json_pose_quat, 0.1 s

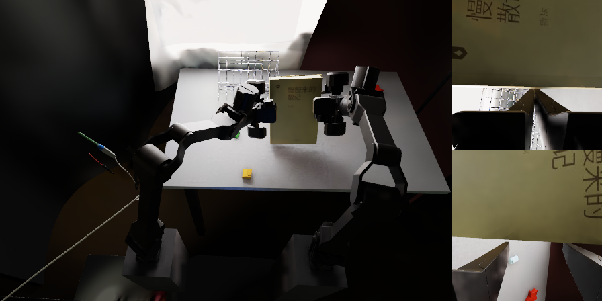R 442 -274 189, 71 22 -67, 67 7 74, 54. L 458 -93 156, 73 -55 -40, -53 -10 -84, 0. Camera -195 11 852, 55 3 -83, 5 -100 0
{"right": {"position": [0.442, -0.274, 0.189], "rotation": [0.219, 0.589, 0.699, 0.341], "gripper": 0.054}, "left": {"position": [0.458, -0.093, 0.156], "rotation": [0.138, -0.518, 0.656, -0.532], "gripper": 0.000}}

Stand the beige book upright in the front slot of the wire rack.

{"right": {"position": [0.443, -0.259, 0.198], "rotation": [0.242, 0.568, 0.689, 0.380]}, "left": {"position": [0.459, -0.093, 0.175], "rotation": [0.162, -0.476, 0.653, -0.566]}}
